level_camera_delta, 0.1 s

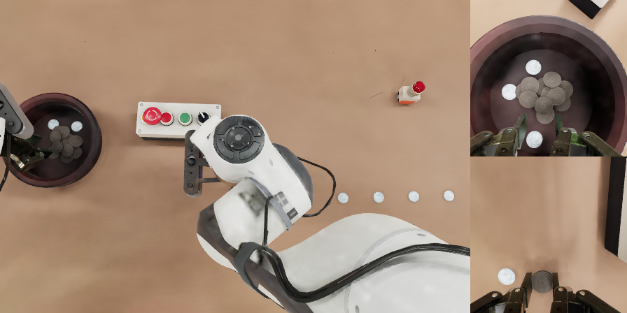R 18 866 118, 0 100 0, -1 0 100, 28. L -391 825 173, 27 96 7, 61 -12 -78, 38. Camera 892, 2 98 18, 100 -2 0

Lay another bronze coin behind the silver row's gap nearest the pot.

R500503500500500500472 L511518505503506496501
